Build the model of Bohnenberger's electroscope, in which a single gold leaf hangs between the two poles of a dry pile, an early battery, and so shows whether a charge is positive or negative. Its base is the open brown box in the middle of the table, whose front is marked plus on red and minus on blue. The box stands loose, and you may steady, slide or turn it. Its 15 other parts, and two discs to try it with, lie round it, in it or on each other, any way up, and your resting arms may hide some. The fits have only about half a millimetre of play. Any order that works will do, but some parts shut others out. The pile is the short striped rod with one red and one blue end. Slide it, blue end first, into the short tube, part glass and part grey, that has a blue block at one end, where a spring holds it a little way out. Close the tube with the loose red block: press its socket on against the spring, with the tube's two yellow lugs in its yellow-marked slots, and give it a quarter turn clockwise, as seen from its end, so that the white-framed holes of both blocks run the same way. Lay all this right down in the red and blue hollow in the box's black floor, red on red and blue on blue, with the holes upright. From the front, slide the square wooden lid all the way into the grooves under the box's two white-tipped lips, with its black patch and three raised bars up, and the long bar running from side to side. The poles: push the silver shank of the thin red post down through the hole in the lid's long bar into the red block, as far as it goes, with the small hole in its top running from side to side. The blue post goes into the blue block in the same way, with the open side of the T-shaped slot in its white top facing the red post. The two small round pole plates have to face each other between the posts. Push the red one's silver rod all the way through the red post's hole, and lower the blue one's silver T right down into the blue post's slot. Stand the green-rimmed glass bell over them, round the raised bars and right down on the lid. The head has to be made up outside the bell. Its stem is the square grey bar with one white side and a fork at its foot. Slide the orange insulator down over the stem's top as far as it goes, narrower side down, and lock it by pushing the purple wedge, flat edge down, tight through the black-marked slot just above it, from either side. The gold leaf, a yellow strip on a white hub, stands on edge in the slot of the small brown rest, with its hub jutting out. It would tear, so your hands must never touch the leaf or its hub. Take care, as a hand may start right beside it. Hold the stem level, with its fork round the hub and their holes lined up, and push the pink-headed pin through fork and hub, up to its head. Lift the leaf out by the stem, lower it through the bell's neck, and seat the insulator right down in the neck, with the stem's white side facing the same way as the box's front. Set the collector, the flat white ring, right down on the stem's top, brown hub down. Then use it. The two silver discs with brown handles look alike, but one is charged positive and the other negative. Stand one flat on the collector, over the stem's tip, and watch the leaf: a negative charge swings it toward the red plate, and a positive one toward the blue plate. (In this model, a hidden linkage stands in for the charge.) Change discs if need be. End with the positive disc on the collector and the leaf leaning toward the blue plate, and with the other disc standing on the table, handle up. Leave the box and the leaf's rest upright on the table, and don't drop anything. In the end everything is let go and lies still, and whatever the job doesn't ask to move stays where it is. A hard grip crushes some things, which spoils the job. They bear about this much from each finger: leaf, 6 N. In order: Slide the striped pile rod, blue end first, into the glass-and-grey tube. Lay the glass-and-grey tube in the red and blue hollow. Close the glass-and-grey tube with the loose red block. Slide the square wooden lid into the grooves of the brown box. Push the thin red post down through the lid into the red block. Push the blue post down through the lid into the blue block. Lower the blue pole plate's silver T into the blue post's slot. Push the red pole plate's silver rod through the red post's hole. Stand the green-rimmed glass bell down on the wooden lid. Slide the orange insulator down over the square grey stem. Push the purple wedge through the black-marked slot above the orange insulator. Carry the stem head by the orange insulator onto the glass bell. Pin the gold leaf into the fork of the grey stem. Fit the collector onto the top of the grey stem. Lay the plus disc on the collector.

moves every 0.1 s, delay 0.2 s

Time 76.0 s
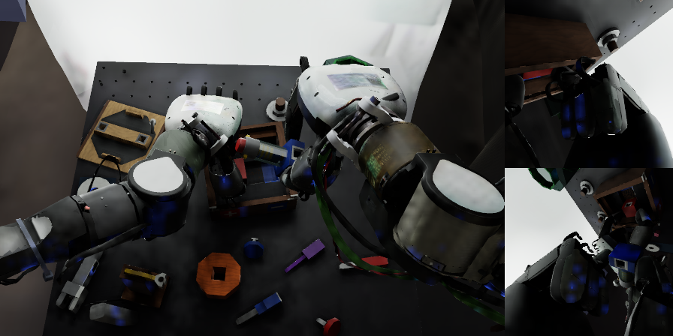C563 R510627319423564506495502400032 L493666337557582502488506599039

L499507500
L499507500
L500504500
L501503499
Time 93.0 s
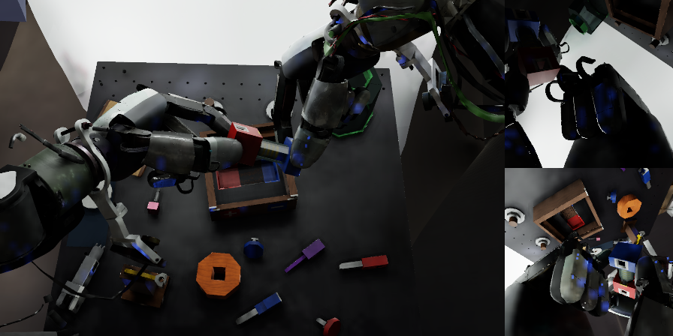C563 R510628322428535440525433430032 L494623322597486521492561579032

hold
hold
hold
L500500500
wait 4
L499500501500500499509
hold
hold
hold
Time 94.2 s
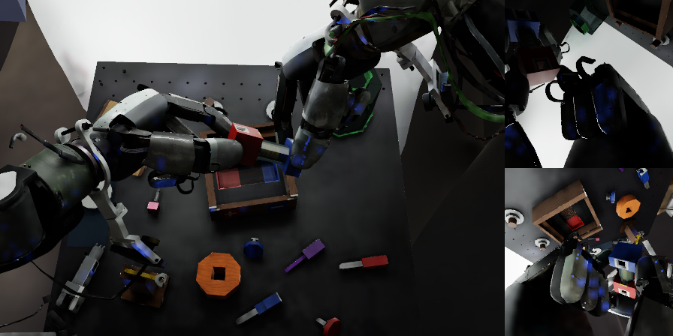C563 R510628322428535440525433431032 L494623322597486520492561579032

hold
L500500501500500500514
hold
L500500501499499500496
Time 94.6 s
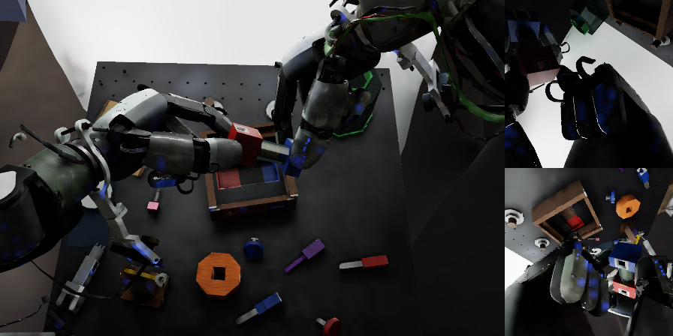C563 R510628322428535440525433431032 L494623322597486520493561579032

R504503503 L496500503
R508504505 L494500504
R508503505 L495500503
R507502504 L496500502
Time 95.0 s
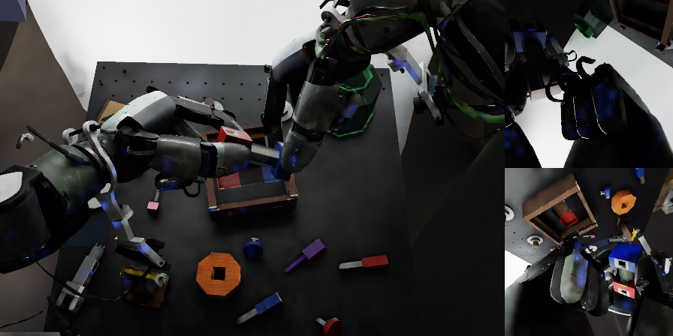C563 R507627320428532438528432432032 L496623321597485518495561579034

R506502503 L496500502
R505502503 L496500502500499500508
R505502502 L497500501500500500508
R505502502 L497501501500500500511
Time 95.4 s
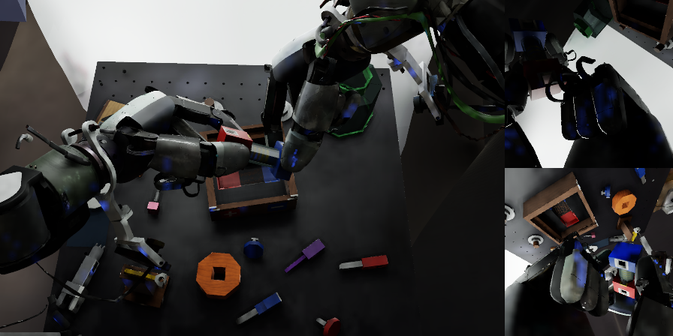C563 R507627320428533439527432432032 L496623321597485518494561579034

R502501501 L498500500500500500510
R496499498 L502500498500501500508
R494499497 L502500498500501500506
R494499497 L502500499500501500505
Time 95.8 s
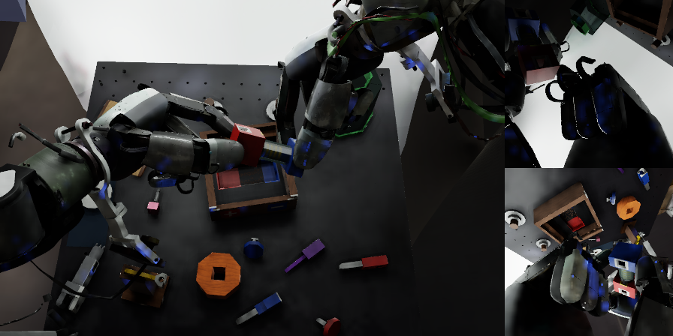C563 R511628322428535440525433430032 L494623322597486520493561579038

R495499498 L501500499500500500505
R498499499
hold
hold
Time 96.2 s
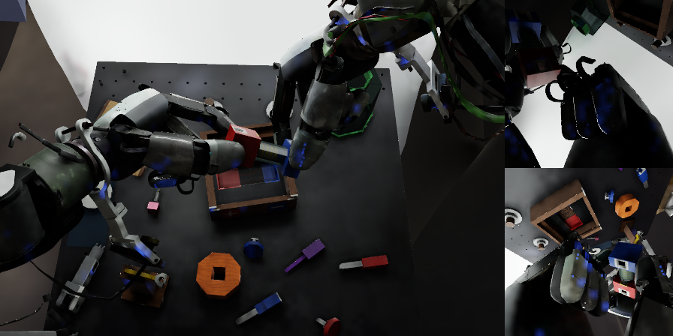C563 R510628322428534440526432431032 L494623322597486519493561579040

hold
L494498502
L490495503
L487493504
L490493505
L491494504
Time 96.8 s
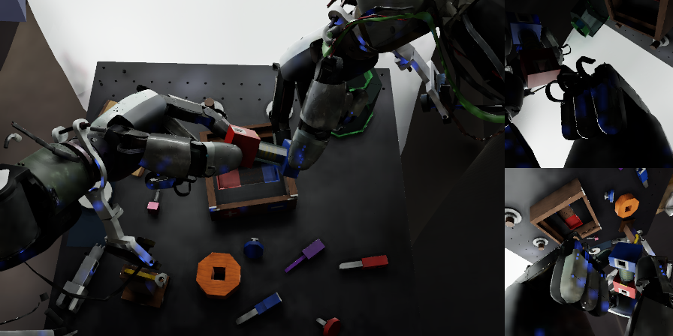C563 R510628321428534440526432431032 L493623321597487518493561579040

L492495503
L491495503
L490495504
L490494504
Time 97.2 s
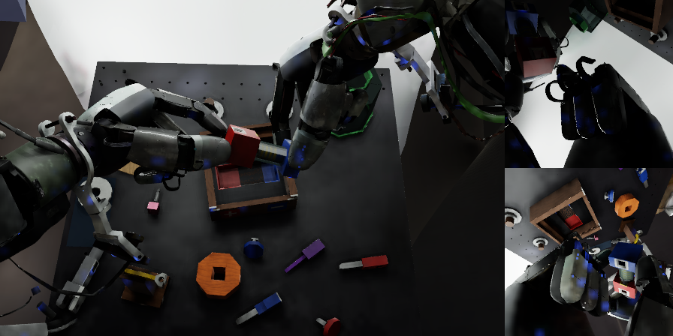C563 R510628321428534440526432431032 L490621322597487519493561579040

L492495504
L495496503
L497498502
L498498502
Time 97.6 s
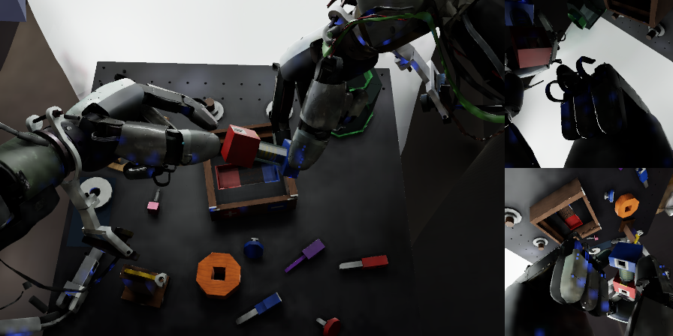C563 R510628321428534440526432431032 L488620323597486519493561579040

L498498502
L499498501
L499499501
hold
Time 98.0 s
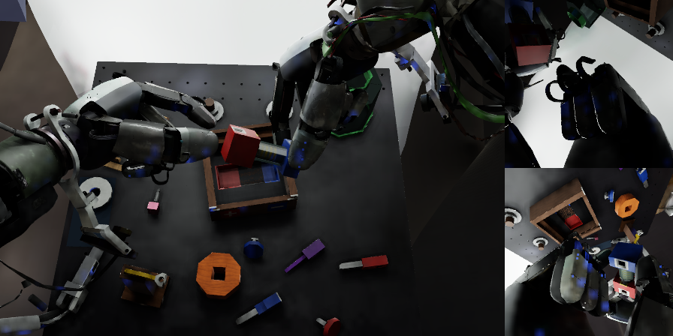C563 R510628321428534440526432431032 L487620323597486519493561579040

hold
R500502502502500499490 L499501501498498498500
R501504504505501497490 L498503501495497497500
R503509509510503493490 L497507502491494495500
R505513513514504491490 L495510504488490493500
R505516514517503490490 L494512504486489493500
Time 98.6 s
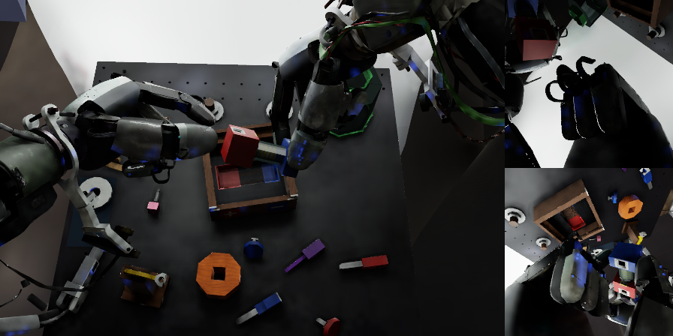C563 R510629323428539442523434428032 L487619324596483523493564576040

R504517514517502490490 L495513503486489493500
R503520513518501491490 L496512503486489492500
R502521513518500492490 L497513502486489493500
R501522512518498492490 L498513502486489493500
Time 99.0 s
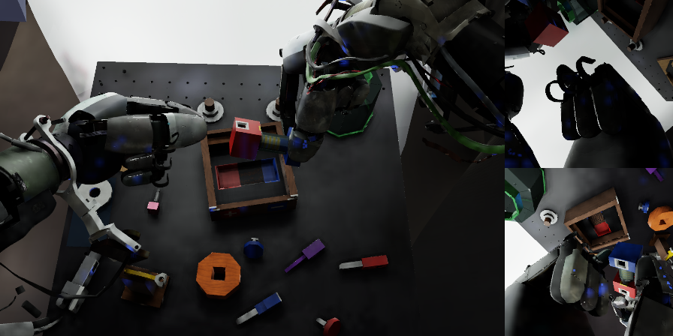C563 R511634329432560457510450414032 L484622327588479541490578562040

R499522513518497492490 L498512502486489492500
R496524512518494493490 L498512501486489492500
R493525510518492493490 L497513502486489493500
R488529507516491494490 L497513502486489493500
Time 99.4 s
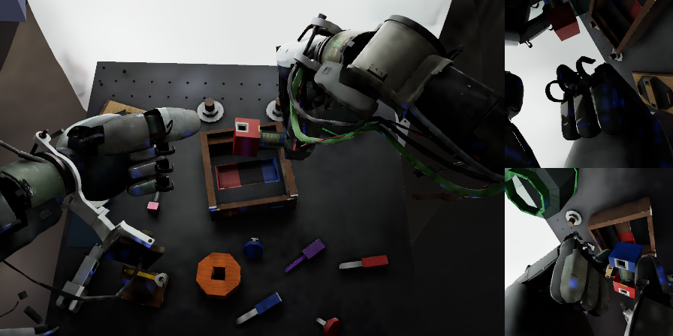C563 R511641335440575473506471404032 L482626329578479559491589544040

R486532504515489494490 L497512502486489492500
R486533500510489495490 L498512503486489493500
R487533496506490496490 L497512504486488493500
R493530497503495498490 L497512504487488493500
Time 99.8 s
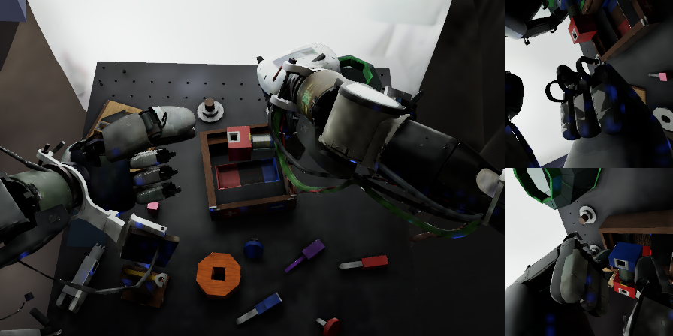C563 R508651339448584485514491401032 L480630330565484574496597525040

R497526499502497498490 L497510504487488493500
R501520500 L497510504487488493500
R502514501 L497510504487488493500
R501508501 L498510504487488493500
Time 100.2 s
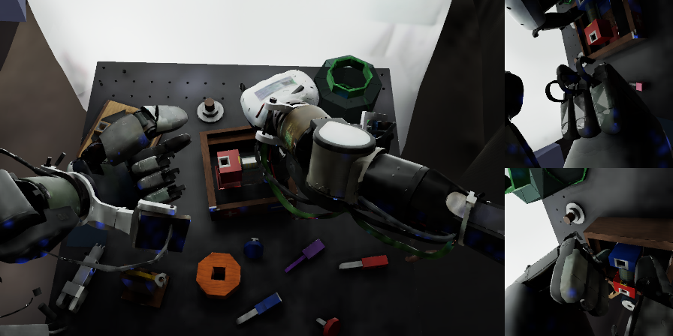C563 R505662338451586485520495402032 L478634332549494587503600505040

R501504501 L498510504487488493500
R501502501 L498510504487488493500
R501502501 L497510505487488493500
R501502501 L497510505486487494500
